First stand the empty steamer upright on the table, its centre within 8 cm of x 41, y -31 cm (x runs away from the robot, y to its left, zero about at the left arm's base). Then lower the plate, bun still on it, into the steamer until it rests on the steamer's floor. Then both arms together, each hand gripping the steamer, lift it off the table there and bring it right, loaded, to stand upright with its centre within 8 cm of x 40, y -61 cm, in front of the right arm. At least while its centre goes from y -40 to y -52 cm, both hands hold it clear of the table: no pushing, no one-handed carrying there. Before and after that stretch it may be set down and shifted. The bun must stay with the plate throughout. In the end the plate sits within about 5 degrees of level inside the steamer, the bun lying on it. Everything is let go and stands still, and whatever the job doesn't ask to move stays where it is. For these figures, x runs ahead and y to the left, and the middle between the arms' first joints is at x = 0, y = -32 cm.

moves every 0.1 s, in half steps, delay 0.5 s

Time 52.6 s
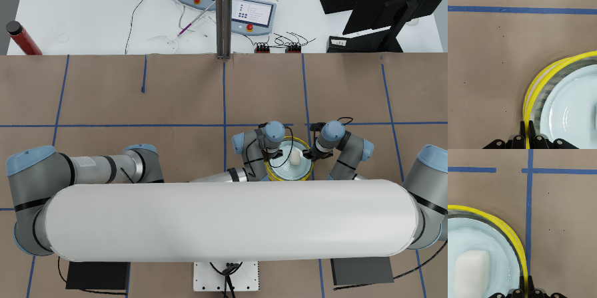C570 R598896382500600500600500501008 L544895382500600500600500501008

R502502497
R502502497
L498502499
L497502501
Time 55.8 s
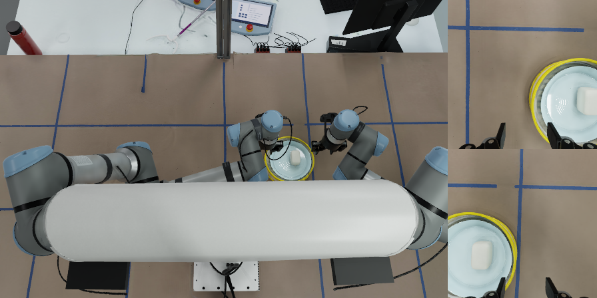C570 R603873382500600500600500501060 L540872382500600500600500501061

hold
hold
hold
hold
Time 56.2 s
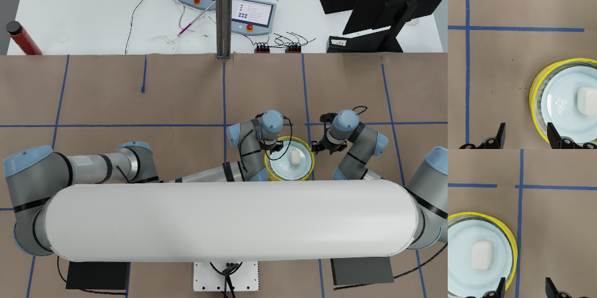C570 R603873382500600500600500501060 L539872382500600500600500501061

done
